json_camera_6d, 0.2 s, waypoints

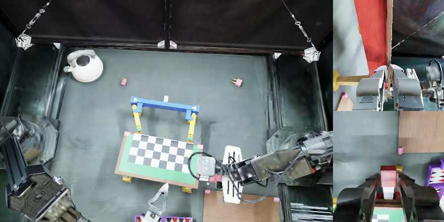R 155 206 789, -29 33 90, -14 92 -38, 25. L -1 224 761, 47 -81 35, 2 -38 -92, 4. Camera 924, 1 -35 -94
{"right": {"position": [0.155, 0.206, 0.789], "rotation": [0.946, 0.233, 0.225, -0.135, 0.915, -0.380], "gripper": 0.025}, "left": {"position": [-0.001, 0.224, 0.761], "rotation": [-0.880, -0.445, 0.167, 0.019, -0.384, -0.923], "gripper": 0.004}}

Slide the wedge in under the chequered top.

{"right": {"position": [0.146, 0.205, 0.789], "rotation": [0.946, 0.233, 0.227, -0.134, 0.915, -0.380], "gripper": 0.000}, "left": {"position": [-0.001, 0.226, 0.760], "rotation": [-0.880, -0.445, 0.167, 0.019, -0.383, -0.923], "gripper": 0.000}}
